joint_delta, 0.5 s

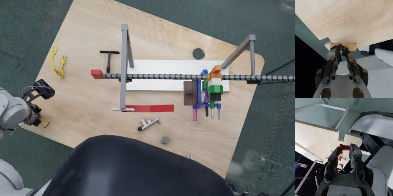R joints -139 -42 94 -125 57 45 -15, 135 -285 51, 19 20 -96, -97 -14 -22, 30. L joints 127 -52 -102 -113 56 -14 -69, 135 414 56, -1 0 -100, -33 -94 0, 8. Camera 193 9 1092, 15 6 -99, 37 -93 0

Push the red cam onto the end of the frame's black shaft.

R505452517498453529532470 L500500500500500500500492
